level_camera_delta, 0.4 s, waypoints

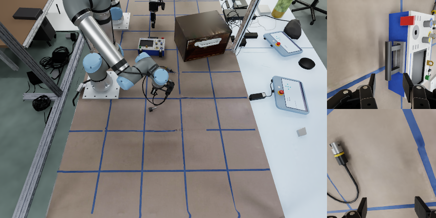R -56 938 699, -15 88 45, -43 35 -83, 69. L -90 907 1301, -4 71 -71, -5 -71 -71, 43. Camera 1006, 0 87 49, 100 0 0

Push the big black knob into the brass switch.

R468503422505475433499 L500500500500500500499
